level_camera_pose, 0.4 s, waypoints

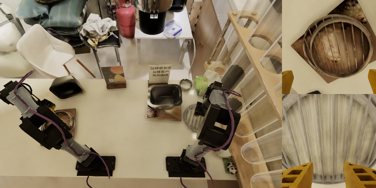R 319 857 367, -1 100 -2, 93 0 -37, 36. L -515 758 329, -8 100 -3, 49 7 87, 92. Camera 905, -2 86 52, 100 2 0
R580714342499600498593500463036 L371689332492600497549507587092

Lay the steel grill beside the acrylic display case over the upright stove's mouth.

R580722343499600499593500463036 L351705330512599500500500600093
